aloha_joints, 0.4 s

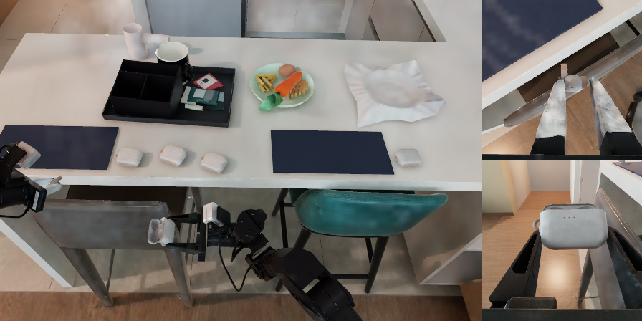R joints 42 165 -101 -73 52 10, 367 176 0, -8 99 10, 100 8 0, 59. L joints 29 125 -84 20 -38 45, 448 459 46, 68 -35 -65, -47 -88 -1, 23. Camera 5 15 751, 61 2 -79, 6 -100 2
[0.500, 2.173, -1.461, 0.346, -0.656, 0.779, 0.23, 0.735, 2.874, -1.765, -1.282, 0.905, 0.166, 0.59]

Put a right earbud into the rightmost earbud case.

[0.399, 2.168, -1.636, 0.741, -0.659, 1.028, 0.00, 0.735, 2.866, -1.764, -1.279, 0.902, 0.166, 0.19]
